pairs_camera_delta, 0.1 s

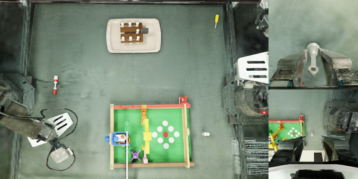R 284 -18 537, -2 19 98, 100 0 2, 35. L -281 145 816, -1 18 98, -86 50 -10, 20. Camera 858, 2 -18 -98

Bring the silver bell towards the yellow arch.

R: position x=+0 y=+0 z=+0 rotation rx=+0.0 ry=+0.1 rz=+0.0 grip=+1 | L: position x=+0 y=+0 z=+2 rotation rx=+0.1 ry=-0.2 rz=+0.5 grip=-20
